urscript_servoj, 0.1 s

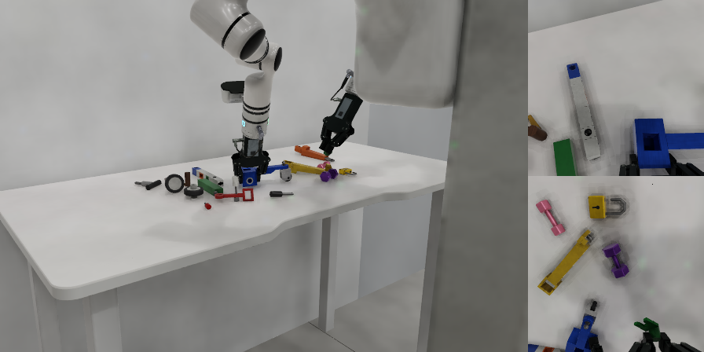R joints 44 76 -160 -114 40 40 190, 260 -60 102, 19 45 -87, -98 16 -14, 12. L joints -35 -111 132 77 -25 -53 -32, 393 66 26, 40 -24 -88, -45 -89 4, 36. Camera -465 763 318, 73 -63 -26, -65 -76 0
servoj([0.7655, 1.3310, -2.7924, -1.9817, 0.6961, 0.7032, 3.3208]) # right
rq_move(206) # right
servoj([-0.6029, -1.9365, 2.3086, 1.3379, -0.4449, -0.9307, -0.5505]) # left
rq_move(105) # left

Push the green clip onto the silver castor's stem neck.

servoj([0.9342, 1.3378, -2.9343, -1.7191, 1.0867, 0.3827, 3.0313]) # right
rq_move(255) # right
rq_move(255) # left
